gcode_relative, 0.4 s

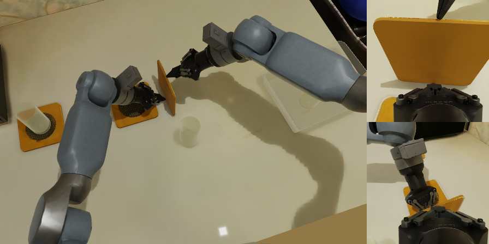R 619 29 155, 19 70 -69, 97 -26 1, 0. L 618 52 9, 17 -60 -79, -97 -26 -1, 0. Camera 128 82 976, 38 -8 -92, -20 -98 0

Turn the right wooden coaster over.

T1 G91 G1 X-1.8 Y14.2 Z0.1
T2 G91 G1 X0.0 Y2.9 Z12.0 A-0.1 B0.1 C0.0 S0.0
